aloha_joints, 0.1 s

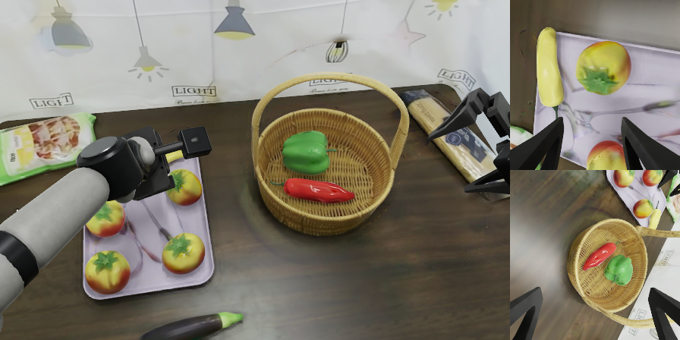R joints -52 98 -63 -101 -1 -56 -32, 336 -305 261, 23 64 -73, 71 40 58, 89. L joints -53 35 -63 -91 -1 36 -42, 542 90 116, 32 -22 -92, -95 -3 -32, 47. Camera 24 85 842, 54 -17 -82, -31 -95 0
[-0.929, 0.614, -1.104, -1.594, -0.019, 0.637, -0.737, 0.53, -0.911, 1.708, -1.093, -1.769, -0.019, -0.983, -0.560, 0.99]

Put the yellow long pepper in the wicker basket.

[-0.901, 0.545, -1.029, -1.437, -0.069, 0.512, -0.764, 0.55, -0.911, 1.708, -1.093, -1.769, -0.019, -0.983, -0.560, 0.99]
